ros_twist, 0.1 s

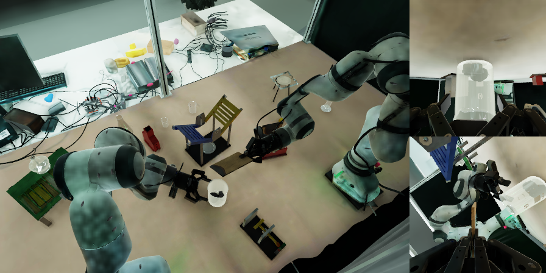R 240 -43 229, 1 100 -1, -54 0 -84, 5. L 237 118 76, -61 -71 -35, 75 -66 1, 88. Camera -189 381 1154, 52 -29 -80, -49 -87 0

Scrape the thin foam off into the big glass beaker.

right_twist: {linear: {x: 0.026, y: -0.008, z: 0.074}, angular: {x: 0.01, y: 0.73, z: 0.02}}
right_gripper: {position: 0.000}
left_twist: {linear: {x: 0.021, y: 0.026, z: 0.010}, angular: {x: 0.00, y: 0.00, z: 0.00}}
left_gripper: {position: 0.088}
